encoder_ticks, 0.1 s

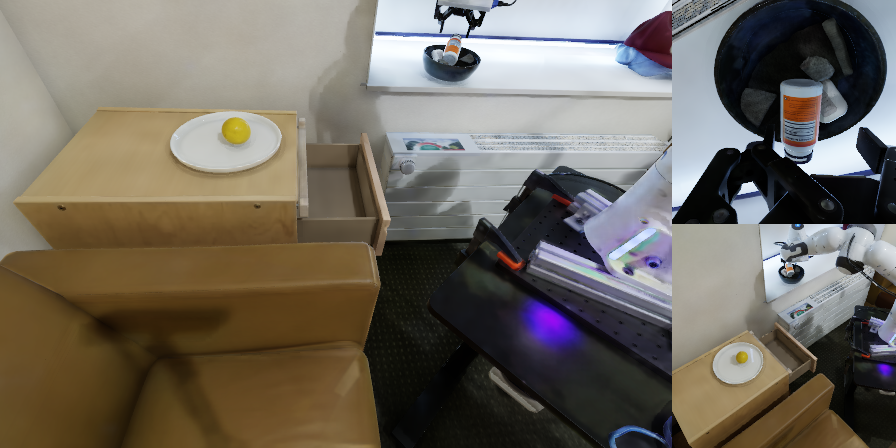R joints 10 57 -51 -90 43 146 13, 650 -433 367, 18 -38 -91, 91 41 1, 71. Camera 107 619 654, 47 -51 -72, -69 -72 6
2167,2693,1466,1021,2537,3706,2195,71

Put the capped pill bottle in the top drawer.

2145,2674,1482,1015,2538,3715,2132,72
